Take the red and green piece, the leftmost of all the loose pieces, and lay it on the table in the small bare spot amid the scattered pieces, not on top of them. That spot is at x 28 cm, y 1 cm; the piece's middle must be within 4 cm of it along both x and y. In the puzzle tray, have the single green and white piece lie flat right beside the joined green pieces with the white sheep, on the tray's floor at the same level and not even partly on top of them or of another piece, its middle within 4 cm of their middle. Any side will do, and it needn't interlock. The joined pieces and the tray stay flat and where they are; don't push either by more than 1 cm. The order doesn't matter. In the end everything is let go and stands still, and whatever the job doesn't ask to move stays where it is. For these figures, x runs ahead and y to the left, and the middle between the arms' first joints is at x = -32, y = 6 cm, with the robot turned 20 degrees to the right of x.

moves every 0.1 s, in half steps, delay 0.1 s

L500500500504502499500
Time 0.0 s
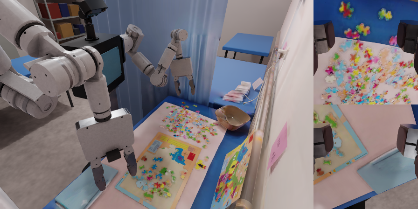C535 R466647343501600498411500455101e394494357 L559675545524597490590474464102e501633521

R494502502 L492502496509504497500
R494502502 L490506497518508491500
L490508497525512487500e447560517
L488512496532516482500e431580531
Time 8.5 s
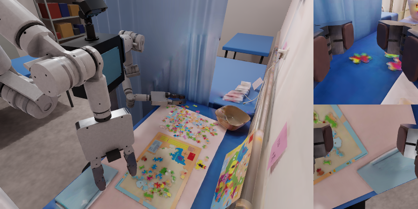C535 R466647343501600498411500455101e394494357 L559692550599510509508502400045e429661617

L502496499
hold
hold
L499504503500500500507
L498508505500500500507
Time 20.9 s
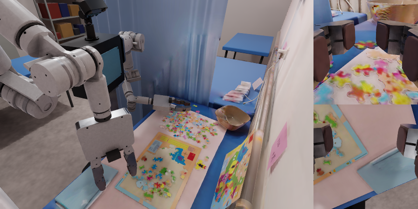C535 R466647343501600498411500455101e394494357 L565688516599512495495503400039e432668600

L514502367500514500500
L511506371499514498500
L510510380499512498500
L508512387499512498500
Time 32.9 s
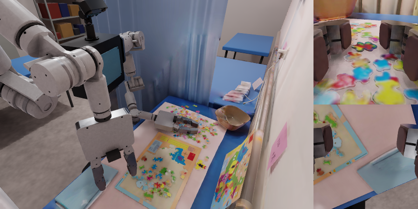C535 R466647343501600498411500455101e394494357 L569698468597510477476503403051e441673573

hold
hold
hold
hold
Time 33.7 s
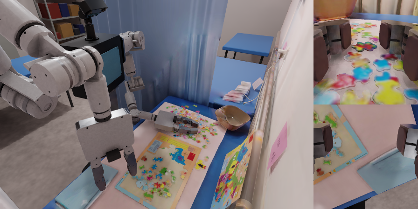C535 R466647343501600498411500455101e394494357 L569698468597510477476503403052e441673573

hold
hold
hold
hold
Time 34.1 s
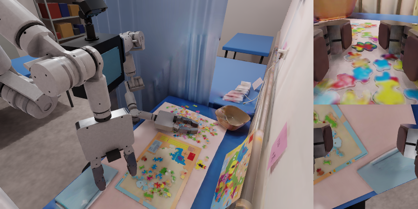C535 R466647343501600498411500455101e394494357 L569698468597510477476503403050e441673573

hold
hold
hold
hold
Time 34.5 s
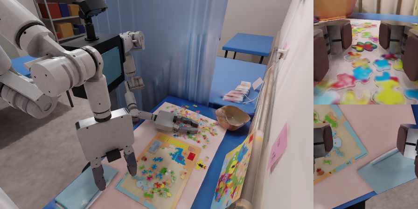C535 R466647343501600498411500455101e394494357 L569698468597510477476503403052e441673573

hold
hold
hold
hold
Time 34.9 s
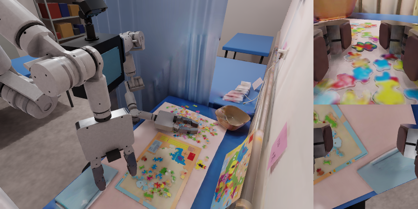C535 R466647343501600498411500455101e394494357 L569698468597510477476503403051e441673573

hold
hold
hold
hold
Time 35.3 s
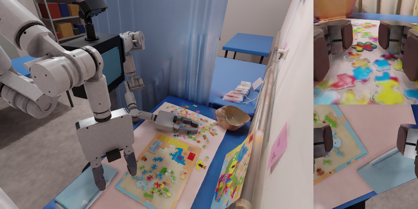C535 R466647343501600498411500455101e394494357 L569698468597510477476503403051e441673573

hold
hold
hold
hold
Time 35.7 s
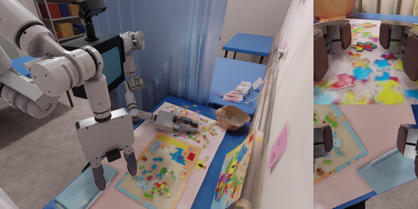C535 R466647343501600498411500455101e394494357 L569698468597510477476503403052e441673573

hold
hold
hold
hold
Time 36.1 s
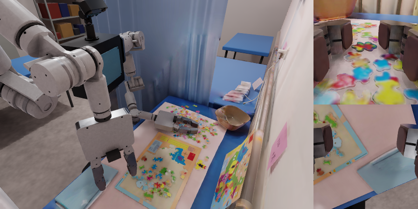C535 R466647343501600498411500455101e394494357 L569698468597510477476503403051e441673573

hold
hold
hold
hold
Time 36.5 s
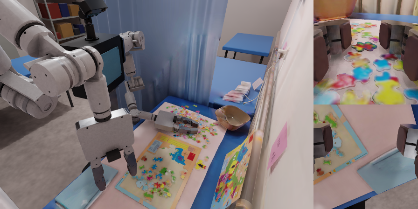C535 R466647343501600498411500455101e394494357 L569698468597510477476503403052e441673573

hold
hold
hold
hold
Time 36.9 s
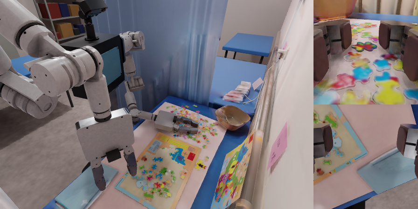C535 R466647343501600498411500455101e394494357 L569698468597510477476503403050e441673573

hold
hold
hold
hold
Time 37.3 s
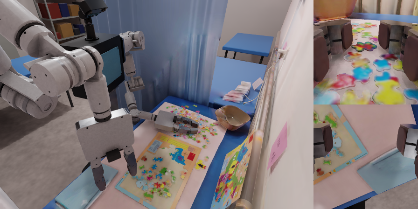C535 R466647343501600498411500455101e394494357 L569698468597510477476503403051e441673573

hold
hold
hold
hold
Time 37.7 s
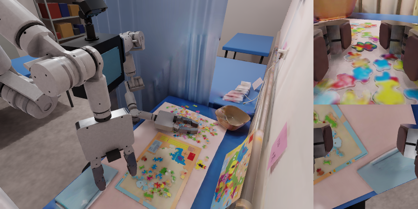C535 R466647343501600498411500455101e394494357 L569698468597510477476503403051e441673573

hold
hold
hold
hold
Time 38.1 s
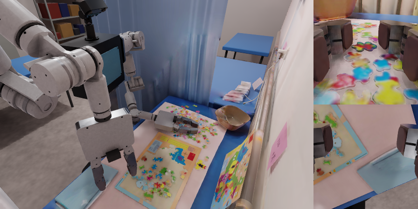C535 R466647343501600498411500455101e394494357 L569698468597510477476503403051e441673573

hold
hold
hold
hold
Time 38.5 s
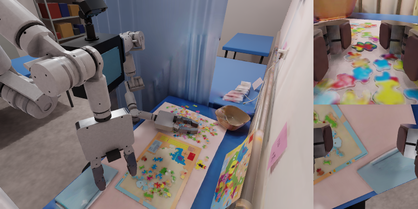C535 R466647343501600498411500455101e394494357 L569698468597510477476503403052e441673573

hold
hold
hold
hold
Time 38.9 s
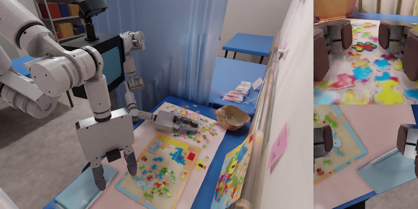C535 R466647343501600498411500455101e394494357 L569698468597510477476503403050e441673573

hold
hold
hold
hold
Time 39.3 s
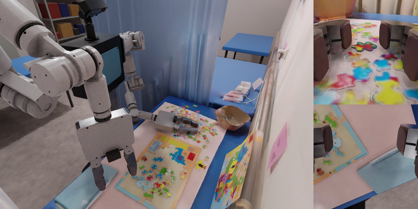C535 R466647343501600498411500455101e394494357 L569698468597510477476503403052e441673573

hold
hold
hold
hold
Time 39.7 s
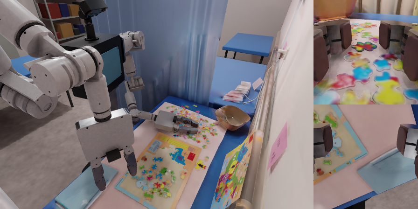C535 R466647343501600498411500455101e394494357 L569698468597510477476503403050e441673573

hold
hold
hold
hold
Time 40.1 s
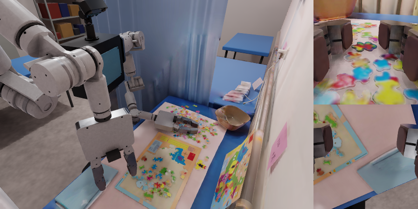C535 R466647343501600498411500455101e394494357 L569698468597510477476503403051e441673573

hold
hold
hold
hold
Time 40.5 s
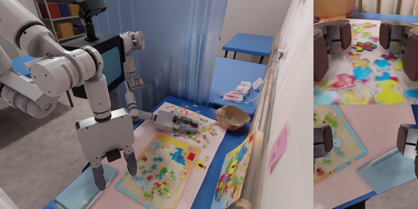C535 R466647343501600498411500455101e394494357 L569698468597510477476503403051e441673573

hold
hold
hold
hold
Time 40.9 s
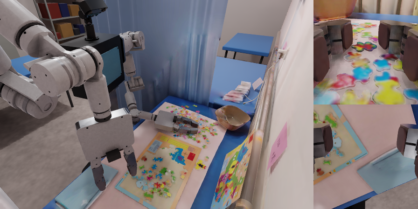C535 R466647343501600498411500455101e394494357 L569698468597510477476503403051e441673573

hold
hold
hold
hold
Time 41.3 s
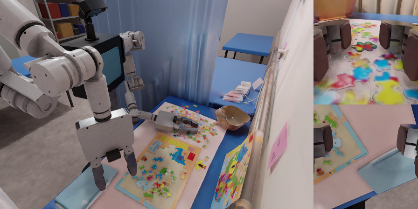C535 R466647343501600498411500455101e394494357 L569698468597510477476503403052e441673573

hold
hold
hold
hold
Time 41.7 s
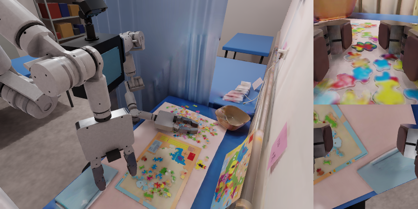C535 R466647343501600498411500455101e394494357 L569698468597510477476503403051e441673573

hold
hold
hold
hold
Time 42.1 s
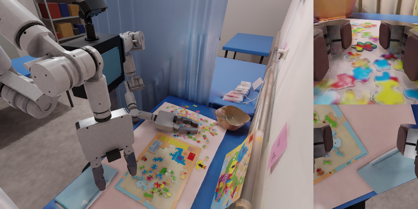C535 R466647343501600498411500455101e394494357 L569698468597510477476503403052e441673573

hold
hold
hold
hold
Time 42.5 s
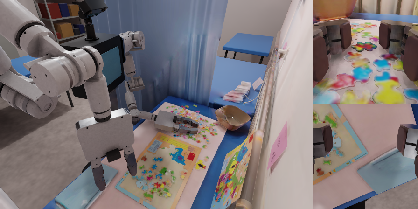C535 R466647343501600498411500455101e394494357 L569698468597510477476503403051e441673573

hold
hold
hold
hold
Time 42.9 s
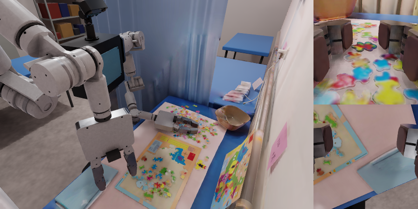C535 R466647343501600498411500455101e394494357 L569698468597510477476503403051e441673573

hold
hold
hold
hold
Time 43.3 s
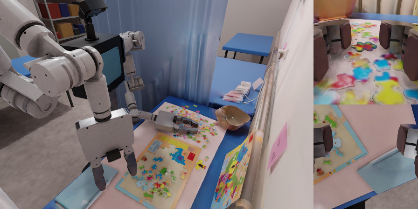C535 R466647343501600498411500455101e394494357 L569698468597510477476503403051e441673573

hold
hold
hold
hold
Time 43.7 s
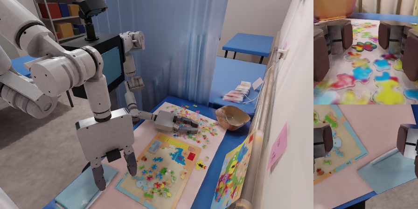C535 R466647343501600498411500455101e394494357 L569698468597510477476503403051e441673573

hold
hold
hold
hold
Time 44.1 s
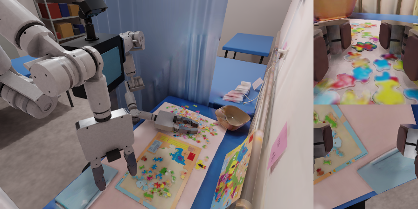C535 R466647343501600498411500455101e394494357 L569698468597510477476503403052e441673573

hold
hold
hold
hold
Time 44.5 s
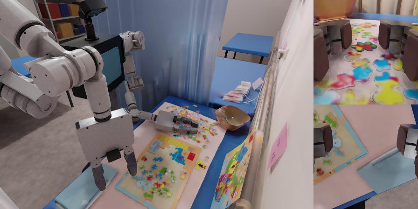C535 R466647343501600498411500455101e394494357 L569698468597510477476503403050e441673573

hold
hold
hold
hold
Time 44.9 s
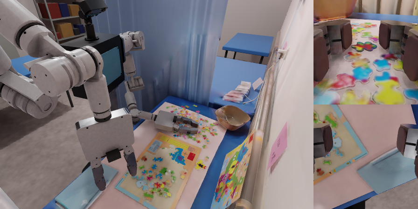C535 R466647343501600498411500455101e394494357 L569698468597510477476503403052e441673573

hold
hold
hold
hold
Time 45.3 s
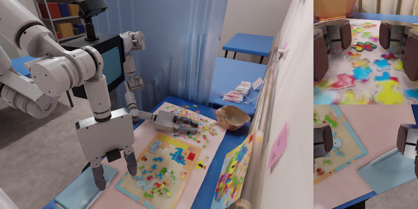C535 R466647343501600498411500455101e394494357 L569698468597510477476503403051e441673573

hold
hold
hold
hold
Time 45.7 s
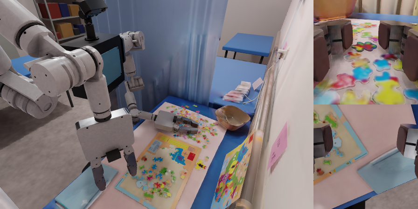C535 R466647343501600498411500455101e394494357 L569698468597510477476503403051e441673573

hold
hold
hold
hold
